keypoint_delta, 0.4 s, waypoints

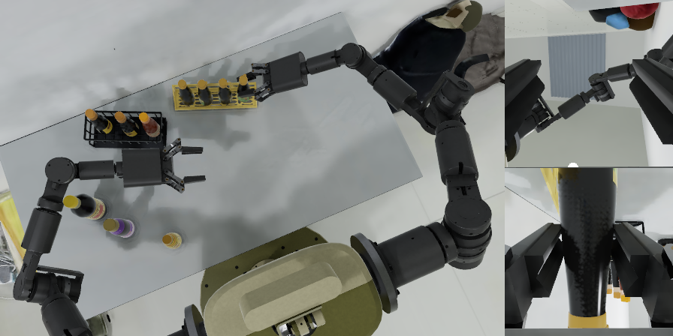R -23 1395 503, -84 53 -8, 9 0 -100, 35. L -128 1260 241, 97 24 10, -10 0 99, 63. Camera 1503, 0 98 18, 100 0 0

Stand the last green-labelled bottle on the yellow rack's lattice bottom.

R500519499503500465496500535 L500500500500500504501500496
